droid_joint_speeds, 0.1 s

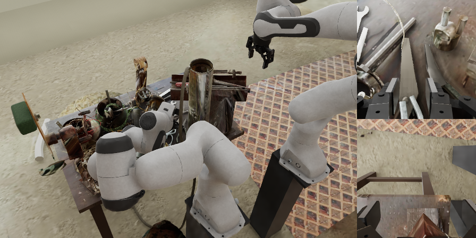R joints 0 -39 1 -153 -1 114 45, 338 -228 310, 1 -2 -100, -100 -2 -1, 85. L joints -86 -68 125 -150 106 169 -39, 413 155 42, 38 -57 -73, -84 -54 -2, 29. Camera -470 640 1150, 59 -34 -73, -50 -86 -1

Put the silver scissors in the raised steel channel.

[0.00, 0.00, 0.00, 0.00, 0.00, 0.00, 0.00, 0.00, -0.01, -0.04, 0.03, 0.03, 0.03, -0.01, 0.01, 0.66]
